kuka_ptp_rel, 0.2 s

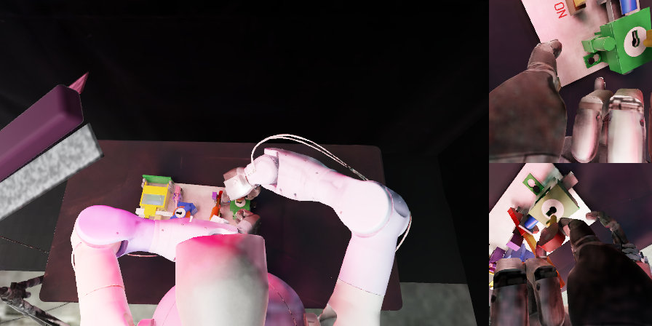R joints 119 -20 -48 86 -111 -18 32, 430 -28 136, 16 -2 -99, -8 -100 0, 30, tips -52 -70 199, -49 -109 200, -28 -74 101, -8 -76 93, 11 -84 84. L joints 89 -22 -25 110 -148 41 -9, 358 -17 72, 56 34 -75, 39 -91 -13, 66, tips -57 58 198, -55 137 198, -28 79 96, -7 80 91, 12 87 82. Camera 74 -35 1201, 41 -1 -91, -3 -100 0

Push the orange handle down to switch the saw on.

R: PTP_REL {A1 -0.02, A2 0.13, A3 -0.26, A4 -0.13, A5 0.11, A6 -0.21, A7 -0.10}
R: GRIP(0.0)
L: PTP_REL {A1 0.39, A2 0.12, A3 -0.41, A4 -0.15, A5 0.03, A6 -0.63, A7 -0.30}
L: GRIP(68.1)
